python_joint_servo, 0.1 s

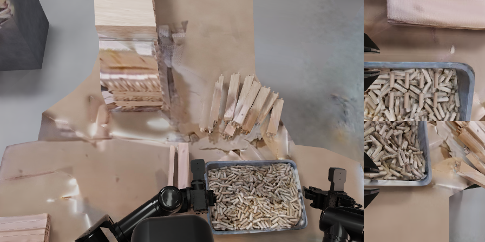R joints 13 -27 -32 -102 -5 65 46, 374 -517 96, 59 16 -79, -1 -98 -20, 21. L joints -27 4 -59 -84 107 31 80, 352 -127 82, 17 -19 -97, -1 -98 19, 25. Camera 10 -9 1320, 49 -3 -87, -5 -100 1
right.servo_j([0.229, -0.465, -0.551, -1.786, -0.085, 1.127, 0.797])
right.gripper.move(0.021)
left.servo_j([-0.467, 0.062, -1.025, -1.465, 1.869, 0.541, 1.398])
left.gripper.move(0.025)

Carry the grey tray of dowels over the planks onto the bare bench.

right.servo_j([0.142, -0.472, -0.519, -1.680, -0.090, 1.091, 0.790])
right.gripper.move(0.020)
left.servo_j([-0.516, 0.080, -1.130, -1.461, 1.968, 0.461, 1.405])
left.gripper.move(0.024)
